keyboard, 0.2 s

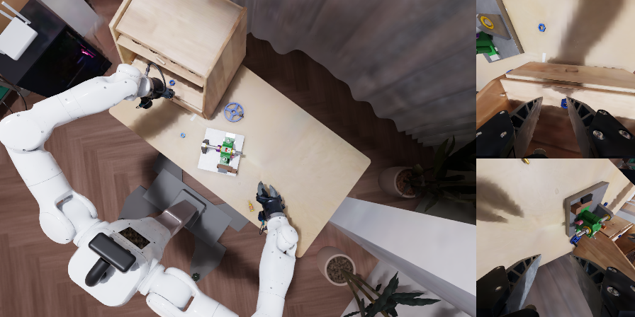R 120 1115 -59, -14 68 72, -79 -52 34, 52. L -294 1064 340, 28 94 20, -88 17 44, 40. Camera 1280, 0 100 5, 100 0 0

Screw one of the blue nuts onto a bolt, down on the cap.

R> x1 L> a2 r3 w6 i2 e1 j1 x1
